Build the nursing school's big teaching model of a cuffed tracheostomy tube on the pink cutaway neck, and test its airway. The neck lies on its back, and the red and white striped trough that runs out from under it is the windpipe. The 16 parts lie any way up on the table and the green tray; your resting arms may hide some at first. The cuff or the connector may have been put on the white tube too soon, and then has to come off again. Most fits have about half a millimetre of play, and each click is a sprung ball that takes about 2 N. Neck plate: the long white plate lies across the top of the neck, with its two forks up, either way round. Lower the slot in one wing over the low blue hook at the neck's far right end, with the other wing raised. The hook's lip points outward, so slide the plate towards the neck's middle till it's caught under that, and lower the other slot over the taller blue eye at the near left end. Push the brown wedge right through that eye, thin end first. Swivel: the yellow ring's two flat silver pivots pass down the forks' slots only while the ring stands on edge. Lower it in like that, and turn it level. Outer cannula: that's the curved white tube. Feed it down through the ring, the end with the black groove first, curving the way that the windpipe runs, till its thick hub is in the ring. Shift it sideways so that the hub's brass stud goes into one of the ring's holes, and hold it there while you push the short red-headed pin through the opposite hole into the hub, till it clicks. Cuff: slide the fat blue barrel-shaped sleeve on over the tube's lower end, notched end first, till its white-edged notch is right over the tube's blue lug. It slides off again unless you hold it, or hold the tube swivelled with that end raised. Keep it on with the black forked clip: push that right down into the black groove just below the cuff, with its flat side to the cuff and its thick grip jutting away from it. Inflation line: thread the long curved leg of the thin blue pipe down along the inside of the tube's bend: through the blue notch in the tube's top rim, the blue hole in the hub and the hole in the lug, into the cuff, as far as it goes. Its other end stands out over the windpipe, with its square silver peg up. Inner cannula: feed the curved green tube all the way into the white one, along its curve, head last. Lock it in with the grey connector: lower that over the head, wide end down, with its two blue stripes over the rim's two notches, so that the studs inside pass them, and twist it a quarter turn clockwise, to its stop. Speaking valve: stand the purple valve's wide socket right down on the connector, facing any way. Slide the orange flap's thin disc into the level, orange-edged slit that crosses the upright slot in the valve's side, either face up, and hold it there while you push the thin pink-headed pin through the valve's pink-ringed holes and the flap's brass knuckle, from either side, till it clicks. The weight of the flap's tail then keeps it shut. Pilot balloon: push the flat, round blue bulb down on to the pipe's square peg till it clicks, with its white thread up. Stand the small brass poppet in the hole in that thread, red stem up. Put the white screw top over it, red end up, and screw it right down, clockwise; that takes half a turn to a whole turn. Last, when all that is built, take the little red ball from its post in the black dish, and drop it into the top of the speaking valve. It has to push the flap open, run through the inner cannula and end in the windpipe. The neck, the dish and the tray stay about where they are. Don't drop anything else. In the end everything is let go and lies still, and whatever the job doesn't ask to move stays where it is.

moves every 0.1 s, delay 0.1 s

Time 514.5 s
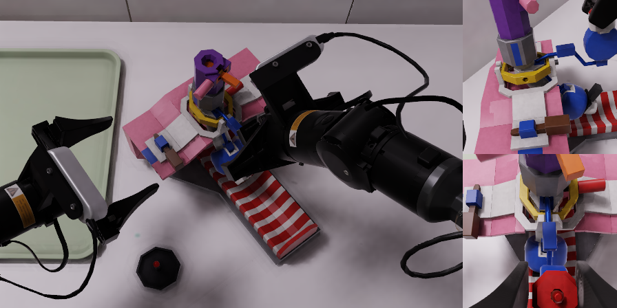C565 R504669335459578547579505561027 L463670327575527560559513420098

R499499500502498499490
hold
hold
R500499500501500500515
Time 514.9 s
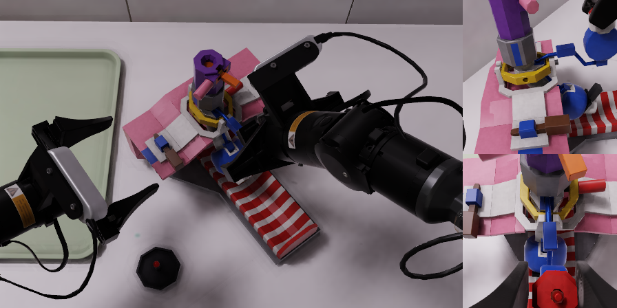C565 R504669335460578548579504561027 L463670327575527560559513420098

R501499501500501500515
R503495498500501500510
R504491496
R506486492
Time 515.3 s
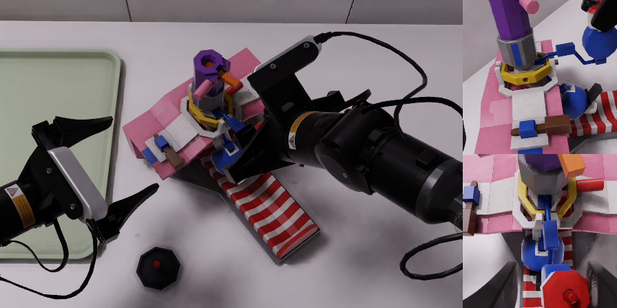C565 R505669335461579548579502562041 L463670327575527560559513420098

R507481490
R505485492
R502490494
R500494496
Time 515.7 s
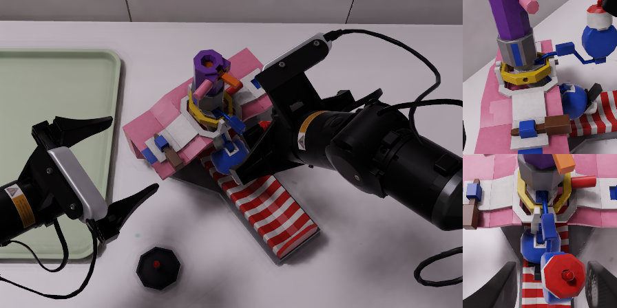C565 R507666333461579548579502561041 L463670327575527560559513420098

R499495497
R499495498
R499495498
R499496498
R499497499
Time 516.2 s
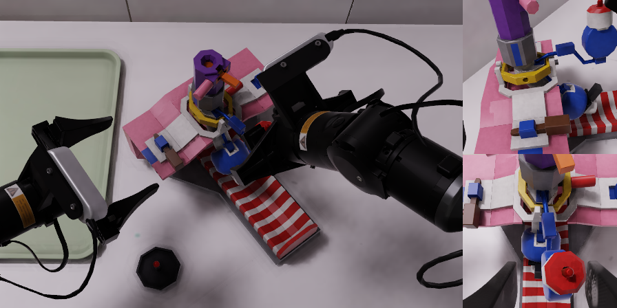C565 R507665333461579548579502561041 L463670327575527560559513420098

R499498499
hold
hold
hold
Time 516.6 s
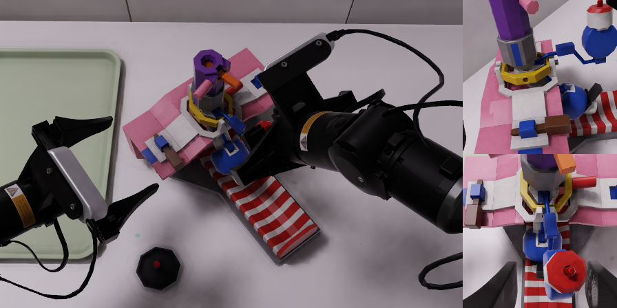C565 R507664332461578548579502561041 L463670327575527560559513420098

hold
R490492489499495500500 L489494503504492506500
R480484477499490498500 L478488507507485512500
R467500468494485493492 L458481506507473516500
R459520466490483488492 L444478502505464517500
R456544467488479483482 L434476489499460510500
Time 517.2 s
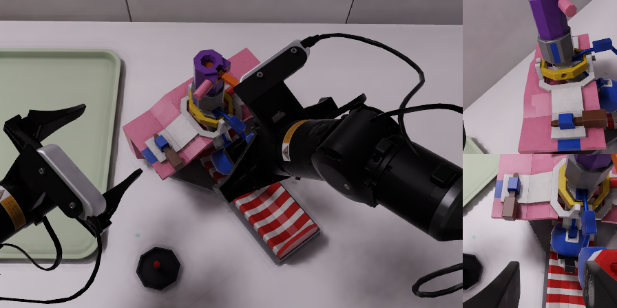C565 R500662325458581540573503569036 L455663329558529576571528435098

R455558467488476480485 L431476477493459504500
R458564471487476481491 L439478459486464490500
R460567475486479483500 L447479447483469481500
R465563475489483485500 L467483434482481478500
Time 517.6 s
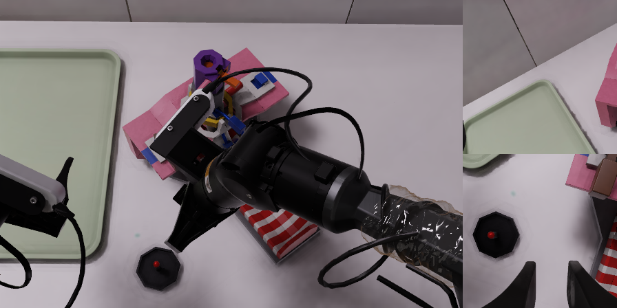C565 R485680316469593518554502584018 L435653321519533592592527471098

R469558473493486487500 L484486425483492478500
R474540473499488490500 L497490427487499484500
R477526474503488493500 L502491431491503489500
R486512486504492496500 L508494444495506494500
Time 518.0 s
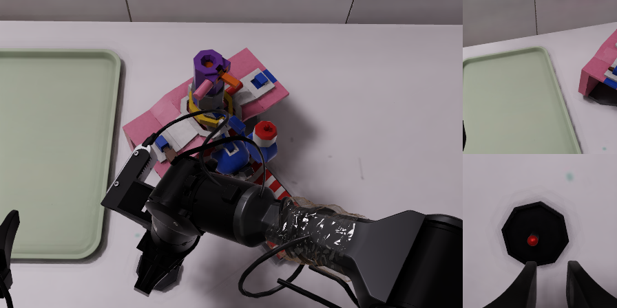C565 R474697306481598506540503591018 L429645298516542589598501482098

R494506496503496498500 L510496455497506496500
R499503502 L506499474498504499500
R501503505 L503500488
R501503505 L501500496
